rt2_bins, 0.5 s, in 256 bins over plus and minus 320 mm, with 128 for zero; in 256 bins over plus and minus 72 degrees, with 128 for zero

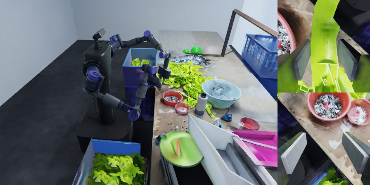R 515 -179 245, 36 40 -84, 75 -66 0, 50. L 556 89 137, -14 -11 -98, -63 78 1, 36. Camera 494 -1560 1135, -9 82 -56, 99 11 0

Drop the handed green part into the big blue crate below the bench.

0 128 128 128 128 128 128 112 128 113 140 128 128 165 255
